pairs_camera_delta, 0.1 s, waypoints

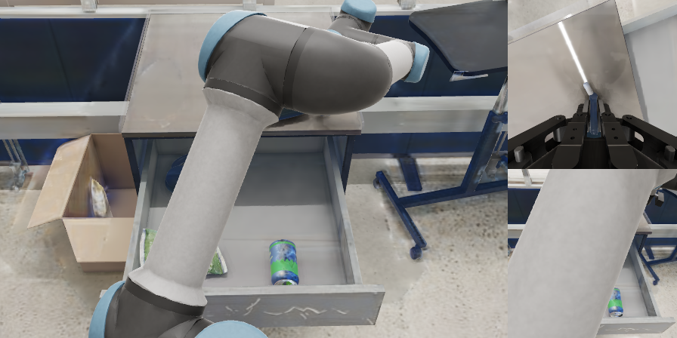R 172 -161 1319, -20 65 73, -32 66 -68, 9. Camera 829, 0 -72 -69

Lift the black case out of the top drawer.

position x=+0 y=+4 z=+3 rotation rx=-0.4 ry=+0.0 rz=+0.2 grip=-9
